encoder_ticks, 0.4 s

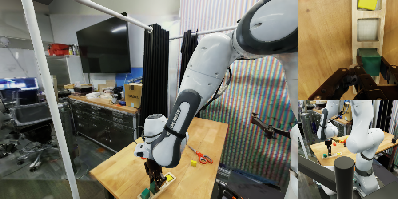R joints 12 18 3 -143 0 161 -68, 445 127 40, 0 0 -100, -99 12 0, 29. Camera 134 461 563, 69 -68 -23, -70 -71 -1
2184,2255,2087,416,2045,3882,1269,29

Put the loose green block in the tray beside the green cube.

2182,2260,2087,420,2034,3879,1275,0
